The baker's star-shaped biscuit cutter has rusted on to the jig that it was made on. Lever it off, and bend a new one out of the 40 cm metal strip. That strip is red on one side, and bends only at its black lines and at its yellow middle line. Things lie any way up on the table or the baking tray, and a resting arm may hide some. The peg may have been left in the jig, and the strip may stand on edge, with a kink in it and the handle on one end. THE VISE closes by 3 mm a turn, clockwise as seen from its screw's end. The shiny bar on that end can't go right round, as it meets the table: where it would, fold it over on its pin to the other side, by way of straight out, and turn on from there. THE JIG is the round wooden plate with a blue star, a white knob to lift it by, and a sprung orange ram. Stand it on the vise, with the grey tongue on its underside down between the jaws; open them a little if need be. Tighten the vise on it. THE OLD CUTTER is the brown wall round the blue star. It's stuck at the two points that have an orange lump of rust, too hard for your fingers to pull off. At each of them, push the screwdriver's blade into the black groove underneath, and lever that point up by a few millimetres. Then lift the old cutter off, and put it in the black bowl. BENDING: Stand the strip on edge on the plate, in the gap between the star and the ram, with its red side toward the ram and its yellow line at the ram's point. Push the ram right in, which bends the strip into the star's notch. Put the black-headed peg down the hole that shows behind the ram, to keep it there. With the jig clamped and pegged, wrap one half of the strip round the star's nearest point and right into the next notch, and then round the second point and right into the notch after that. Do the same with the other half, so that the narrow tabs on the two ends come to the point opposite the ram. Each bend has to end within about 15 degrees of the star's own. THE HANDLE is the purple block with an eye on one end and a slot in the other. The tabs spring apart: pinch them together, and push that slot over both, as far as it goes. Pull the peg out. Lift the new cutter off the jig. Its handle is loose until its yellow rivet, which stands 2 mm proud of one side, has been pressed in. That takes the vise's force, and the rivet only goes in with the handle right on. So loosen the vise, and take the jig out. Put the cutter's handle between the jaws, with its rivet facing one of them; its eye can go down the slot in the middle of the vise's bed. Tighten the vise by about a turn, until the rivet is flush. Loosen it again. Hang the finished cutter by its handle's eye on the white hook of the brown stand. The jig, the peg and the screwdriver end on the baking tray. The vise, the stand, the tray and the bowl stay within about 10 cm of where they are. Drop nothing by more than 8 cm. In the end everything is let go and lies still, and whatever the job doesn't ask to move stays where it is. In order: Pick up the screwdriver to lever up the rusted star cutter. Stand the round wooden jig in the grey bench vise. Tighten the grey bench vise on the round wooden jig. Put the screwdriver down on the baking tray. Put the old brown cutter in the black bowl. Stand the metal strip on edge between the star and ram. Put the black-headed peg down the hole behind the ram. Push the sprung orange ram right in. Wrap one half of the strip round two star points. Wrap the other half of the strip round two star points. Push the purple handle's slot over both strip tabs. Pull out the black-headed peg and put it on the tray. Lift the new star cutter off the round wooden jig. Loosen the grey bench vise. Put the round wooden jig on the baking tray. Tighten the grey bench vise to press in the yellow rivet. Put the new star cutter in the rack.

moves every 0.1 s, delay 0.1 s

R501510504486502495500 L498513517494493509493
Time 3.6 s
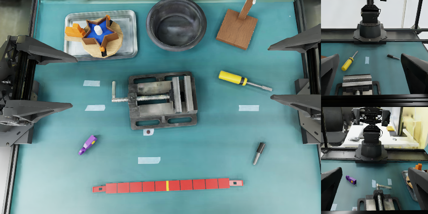C576 R544591288400496505506495600077 L462594288600502496496498400078

R502520508472504489500 L495525534487486518493
R504525510463507486495 L493530547482480524489
R504526512462509486495 L493526550480477524492
R503524512462511487494 L493526549479476526489
R503522511462513487500 L493527549479475527492
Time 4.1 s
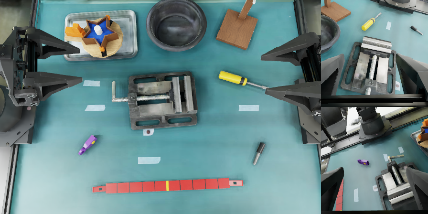C576 R546603292403519512519543588071 L460609306590540517528477407061

R502521511462516486500 L492528549478474528489
R502520512464518486500 L492526549477472529492
R502521512467520485494 L493526549476471529489
R502521512469521485494 L493526549475471530492
R502521512470522484494 L492526549475471529489
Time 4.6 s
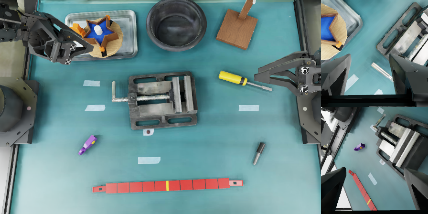C576 R547614295413546517548576543066 L457624324554581524571472435046

R502521512470524484500 L492525549475470529492
R502521513470527483500 L493522544478472525489
R502521512471529483500 L493519540481475522492
R502521513473532482494 L496511529487482516500
R503521512474533481494 L497504521492488510500
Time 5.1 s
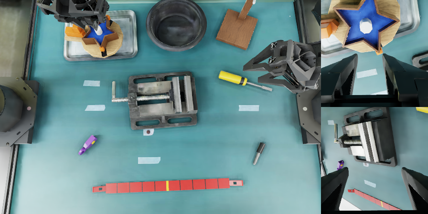C576 R549626300437575518572566478060 L453638342507600504597494478031

R503520513477535481494 L499497512497494504500
R503521513478537480500 L500493507
R503521513481538479500 L501491504
R503521512483539478500 L501490504
R503521512486540477494 L501490504502499498500
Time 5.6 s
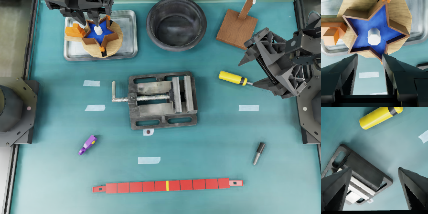C576 R551638304474596511555524420054 L453641346499600498599501485030

R504521512488541476494 L500491503
R504520512491541475494 L500493502
R504520512493541474500 L501494502
R504518511496537475495 L500496501
R504516510498533477500 L500497500
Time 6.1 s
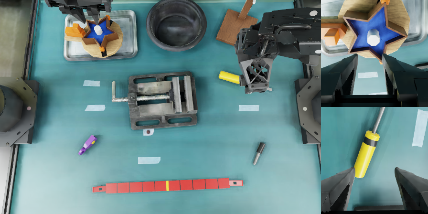C576 R553649309515599496497497400045 L453639346500600499599500486030

R503509507500523484500
R502504506500516489500
R500499503501508495500
R500496502501504498500
R500494502
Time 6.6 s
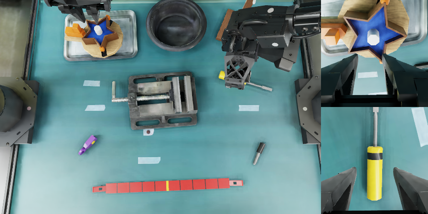C576 R554655311533594487468499405042 L453638347500600500599500486030

R499494501
R499494501
R499494501
R500495501
R499496501
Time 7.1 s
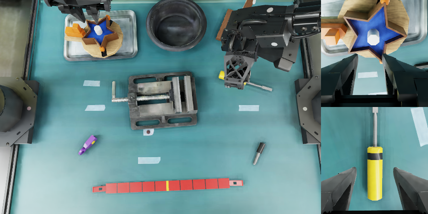C576 R554655311534593487467499406042 L453638347500600500599500486030

R499497501
R499497501
hold
hold
hold
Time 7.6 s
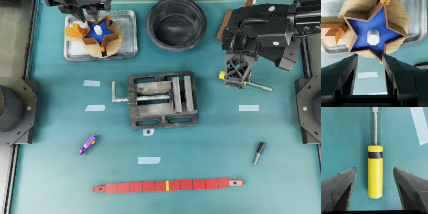C576 R554654312533594488467499406042 L453638347500600500599500486030

hold
R499511500
R498520500
R501527499
R506529497
R509527496
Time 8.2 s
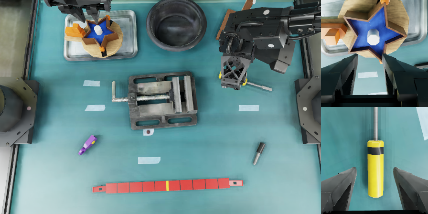C576 R553659312531594488467499406042 L453638347500600500599500486030

R511526496
R511519496
R508512496
R507507497
R507506497
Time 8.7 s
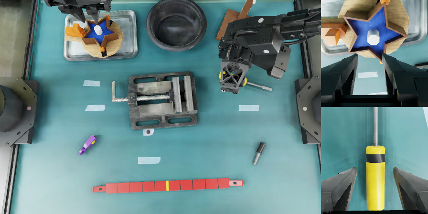C576 R554665312531594489467499406042 L453638347500600500599500486030

R507506497
R508506497
R505504498
R503503498
hold
